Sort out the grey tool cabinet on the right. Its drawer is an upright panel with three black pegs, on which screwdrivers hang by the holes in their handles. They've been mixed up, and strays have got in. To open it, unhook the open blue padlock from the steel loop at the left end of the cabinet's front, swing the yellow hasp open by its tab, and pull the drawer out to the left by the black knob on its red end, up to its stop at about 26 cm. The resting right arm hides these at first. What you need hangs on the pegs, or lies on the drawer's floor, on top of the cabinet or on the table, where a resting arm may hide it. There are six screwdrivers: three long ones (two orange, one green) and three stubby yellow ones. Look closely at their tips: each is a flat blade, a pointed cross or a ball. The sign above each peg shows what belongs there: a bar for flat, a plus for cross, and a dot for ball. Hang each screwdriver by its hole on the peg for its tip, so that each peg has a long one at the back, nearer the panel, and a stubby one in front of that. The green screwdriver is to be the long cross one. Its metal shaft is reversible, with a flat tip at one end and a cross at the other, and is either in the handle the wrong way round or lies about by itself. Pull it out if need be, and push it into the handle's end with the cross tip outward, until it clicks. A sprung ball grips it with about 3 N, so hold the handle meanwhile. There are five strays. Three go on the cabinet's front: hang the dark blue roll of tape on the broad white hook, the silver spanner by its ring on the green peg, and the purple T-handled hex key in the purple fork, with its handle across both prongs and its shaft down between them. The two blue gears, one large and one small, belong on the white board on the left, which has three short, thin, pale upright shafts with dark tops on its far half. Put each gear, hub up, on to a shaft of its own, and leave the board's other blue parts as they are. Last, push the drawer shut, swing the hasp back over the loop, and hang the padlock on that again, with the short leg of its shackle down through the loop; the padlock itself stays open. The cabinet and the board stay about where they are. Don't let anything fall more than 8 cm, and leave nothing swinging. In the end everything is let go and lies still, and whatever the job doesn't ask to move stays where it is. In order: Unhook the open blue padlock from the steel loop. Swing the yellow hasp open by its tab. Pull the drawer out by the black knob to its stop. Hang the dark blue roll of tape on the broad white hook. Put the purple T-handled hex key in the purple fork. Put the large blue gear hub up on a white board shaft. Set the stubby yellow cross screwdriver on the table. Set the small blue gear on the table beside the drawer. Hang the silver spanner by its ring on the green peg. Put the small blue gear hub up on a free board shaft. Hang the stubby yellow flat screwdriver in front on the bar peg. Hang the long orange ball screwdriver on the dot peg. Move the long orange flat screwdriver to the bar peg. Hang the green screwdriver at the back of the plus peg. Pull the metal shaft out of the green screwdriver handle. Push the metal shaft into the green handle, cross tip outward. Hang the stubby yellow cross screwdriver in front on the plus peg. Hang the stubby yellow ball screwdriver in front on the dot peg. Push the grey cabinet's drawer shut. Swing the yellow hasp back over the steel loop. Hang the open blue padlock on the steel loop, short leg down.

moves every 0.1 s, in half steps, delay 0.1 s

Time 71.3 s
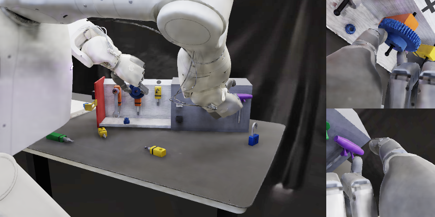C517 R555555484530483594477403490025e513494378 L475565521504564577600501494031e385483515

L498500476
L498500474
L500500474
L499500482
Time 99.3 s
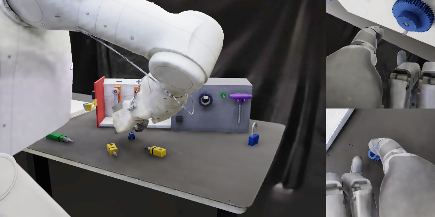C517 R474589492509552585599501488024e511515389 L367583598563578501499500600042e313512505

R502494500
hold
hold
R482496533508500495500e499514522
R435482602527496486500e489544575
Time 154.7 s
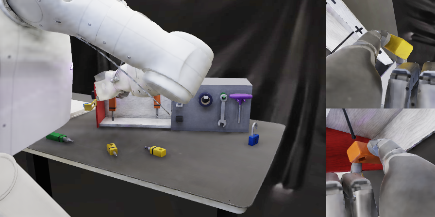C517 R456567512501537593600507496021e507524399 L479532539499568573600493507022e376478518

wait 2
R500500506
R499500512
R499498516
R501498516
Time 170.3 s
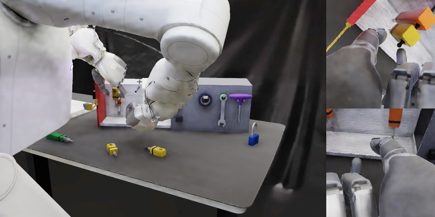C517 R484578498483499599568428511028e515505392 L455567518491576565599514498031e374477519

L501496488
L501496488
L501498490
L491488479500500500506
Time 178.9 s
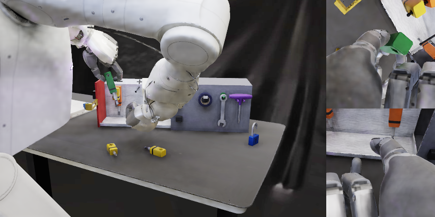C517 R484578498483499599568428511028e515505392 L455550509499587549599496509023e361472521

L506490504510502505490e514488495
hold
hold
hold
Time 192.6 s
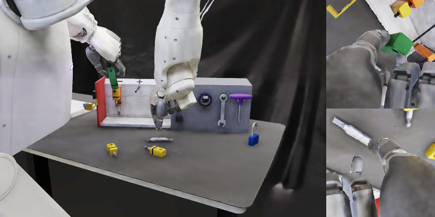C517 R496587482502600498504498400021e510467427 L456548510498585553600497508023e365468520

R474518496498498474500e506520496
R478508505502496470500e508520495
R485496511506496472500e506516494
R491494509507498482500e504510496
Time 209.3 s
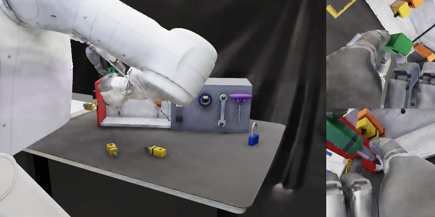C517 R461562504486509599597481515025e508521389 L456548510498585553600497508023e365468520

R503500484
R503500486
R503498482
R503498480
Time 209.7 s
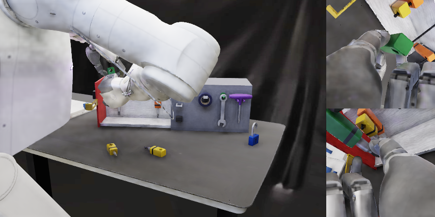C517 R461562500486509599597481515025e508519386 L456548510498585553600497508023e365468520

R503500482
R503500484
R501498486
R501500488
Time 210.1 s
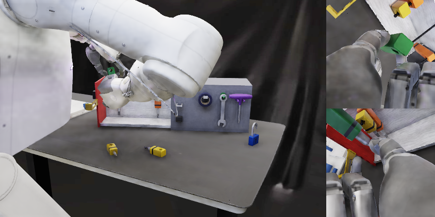C517 R462562497486509599597481515025e509516383 L456548510498585553600497508023e365468520

R503500488
R503500492
R493490482500500500511
R484478469500500500511
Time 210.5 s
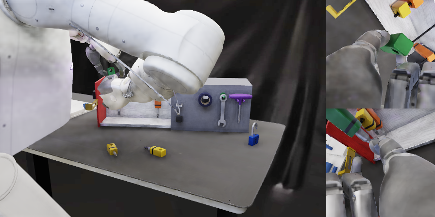C517 R462561495486509599597481515028e509514381 L456548510498585553600497508023e365468520

R491488481500500500506
R498498496
hold
hold
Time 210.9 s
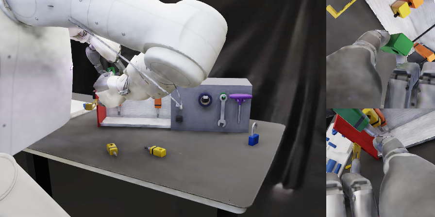C517 R460559492486509599597481515035e510511379 L456548510498585553600497508023e365468520

Re500500500
R500502500502498494500e502498502
R498504500505494488500e504496504
R498504500507492484500e504492506
R500504498509490481500e506490506
R500504498510488475500e507488509
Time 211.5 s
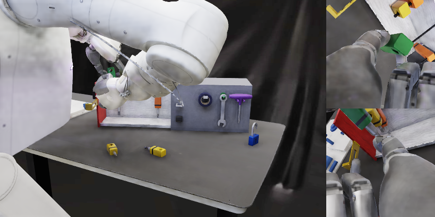C517 R460560491481506598593469520036e511509381 L456548510498585553600497508023e365468520

R500506498512486471500e507486509
R504508498514484469500e507484509
R506508496514484465500e507482509
R506506494517482461500e509478509
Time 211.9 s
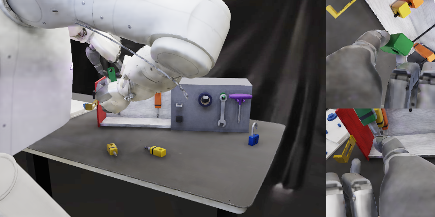C517 R460561491472502596582448525036e512507382 L456548510498585553600497508023e365468520

R510506495519478461500e507478509
R512508493519478459500e508476507
R515508491519478457500e506474504
R519506489519476455500e506474502
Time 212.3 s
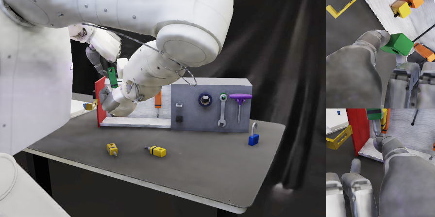C517 R462563489455501589553420527036e514501384 L456548510498585553600497508023e365468520

R521506487519474455500e504474498
R521506485519474455500e504476498
R523508483517472455500e502476496
R525508484517472457500e500476494
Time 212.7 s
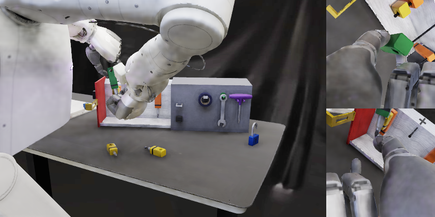C517 R467565485439508578516404522036e515496383 L456548510498585553600497508023e365468520

R525508482517472457500e501478492
R527506482517474459500e499480490
R525508480515474461500e499482488
R523508479513472461500e497484488
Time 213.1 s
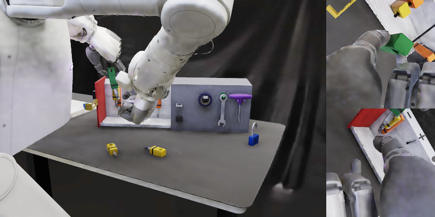C517 R472567481428521566481402510036e515491381 L456548510498585553600497508023e365468520

R523508481510474463500e497486488
R521508481510476467500e497488488
R519508481510476469500e497490488
R519508481508478470500e497492488
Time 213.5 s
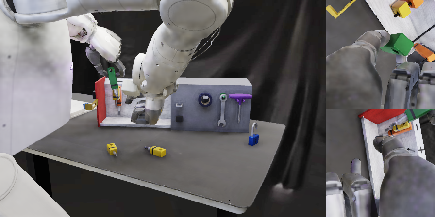C517 R476569477424534555458409498036e514489379 L456548510498585553600497508023e365468520

R517508483508480472500e497494488
R515508485506480474500e497496490
R513506487505482478500e497498490
R511506489505486482500e497498492
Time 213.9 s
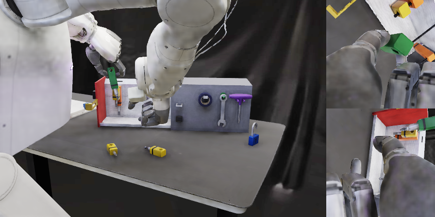C517 R480571473424548545441420485036e513487377 L456548510498585553600497508023e365468520

R509504493503488484500e498500494
R506504494503490488500e498500494
R504504494503494492500e498500496
R504502496500496494500e498500498
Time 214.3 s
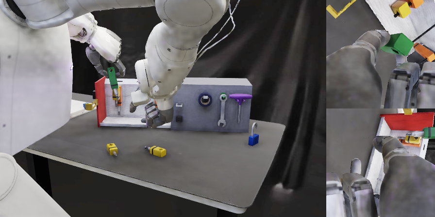C517 R482572471426555539434428478036e513487375 L456548510498585553600497508023e365468520

Re500500498
hold
hold
hold
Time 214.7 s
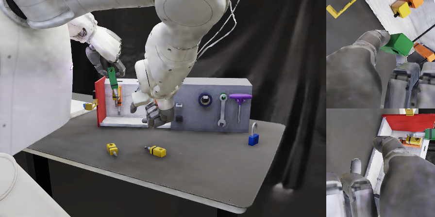C517 R482572471427556539434429477036e513486377 L456548510498585553600497508023e365468520

hold
R504508496500498494500e502494506
R517528487497490478500e510478527
R533548478497478458500e516460555
R544558469498466444500e517446577
R550550465500454436500e512438595
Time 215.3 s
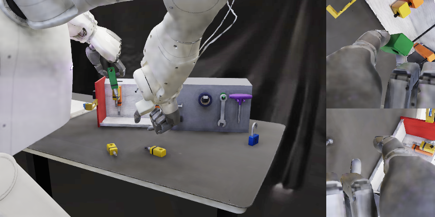C517 R489581467441576527420450467036e515479386 L456548510498585553600497508023e365468520

R548534469504444438500e503440602
R538520474508438444500e493446602
R526510478507440456500e486456593
R513502485506450470500e485468573
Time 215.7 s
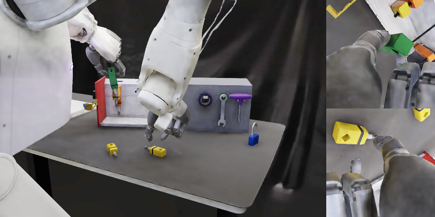C517 R497587461469594512430485431036e515469405 L456548510498585553600497508023e365468520

R505498492503470484500e489482545
R500500496500490494500e495494516
hold
hold
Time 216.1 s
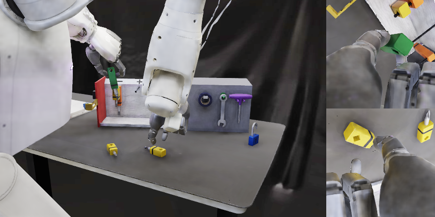C517 R498587459475596509438491422036e513466412 L456548510498585553600497508023e365469520

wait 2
L506506502502502500490e506506500
L520524507510508507490e526518498
L535544510517514513490e552534495
L548558509525518516490e569548488
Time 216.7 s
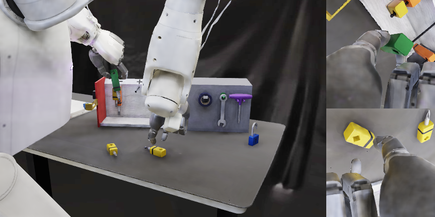C517 R498587459475596509438491422036e513466412 L459552511498582557600500504023e369472519

L552562507529518518490e575556481
L552560499529518518490e574558475
L549552493525516514490e564556472
L539540490519512511490e550544473
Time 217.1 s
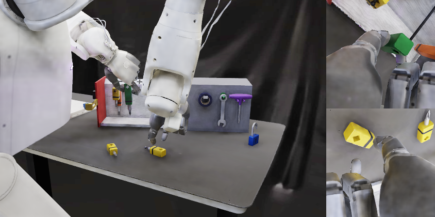C517 R498587459475596509438491422036e513466412 L470564513497567574599513492023e384482515

L525522492514506507490e531528482
L510508495506502502490e512510493
hold
hold
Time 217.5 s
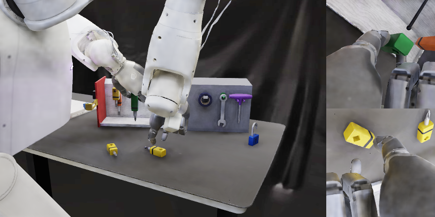C517 R498587459475596509438491422036e513466412 L474568512497561579598518490023e390488512

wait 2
L500500506
L499500510
L499500514
L501500516e508472495
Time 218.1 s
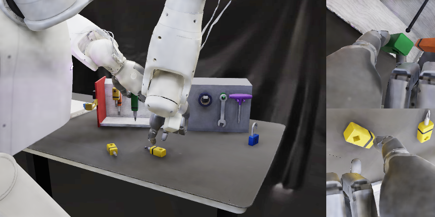C517 R498587459475596509438491422036e513466412 L474569513497561579598518489023e390487512

L501498514e510468493
L503496512
L501500512
L501500512
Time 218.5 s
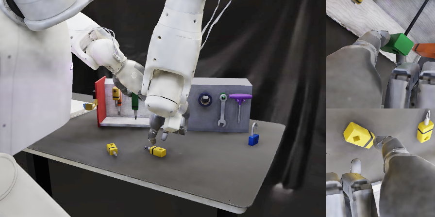C517 R498587459475596509438491422036e513466412 L474569516497561579598518490023e391484511

L501500510
L501500510
L501498510
L501498508
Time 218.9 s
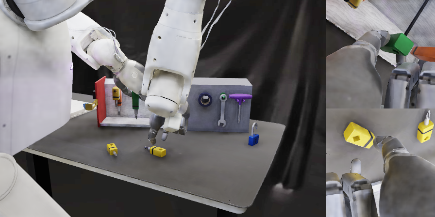C517 R498587459475596509438491422036e513466412 L475568518497561579598518490023e391483511

L499500508
L499500508e502488498
L501500508e504488496
L502498506
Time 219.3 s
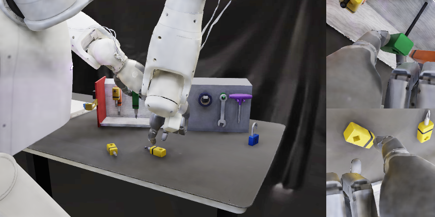C517 R498587459475596509438491422036e513466412 L475568520497561579598518490023e391482511

L502500506
L501500508
L499500508
L499498508
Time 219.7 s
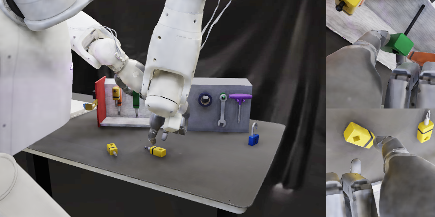C517 R498587459475596509438491422036e513466412 L475569521497561579598518490023e391482511

L501498508
L502500504
hold
hold
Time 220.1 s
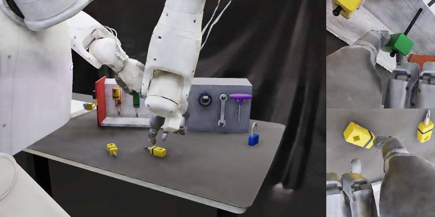C517 R498587459475596509438491422036e513466412 L475568522497561579598518490023e391481511

hold
L499500508
L501500514500500498490
L501500518
L501502518
L501502518
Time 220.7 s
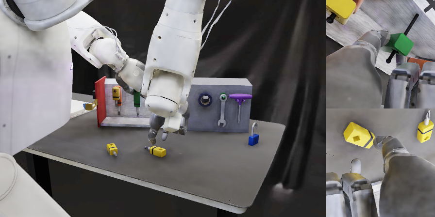C517 R498587459475596509438491422036e513466412 L475568525498561579598517490023e390481511

L501502518
L501500518
L501500516
L499500510
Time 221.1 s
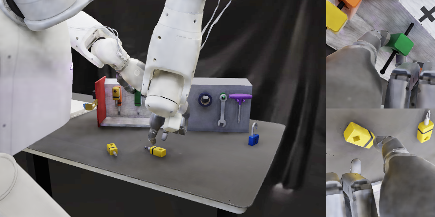C517 R498587459475596509438491422036e513466412 L476569529498561579598517490023e390482512

hold
L500500502500500498516
L500500500500500498516
L500500500500500500512e506492496
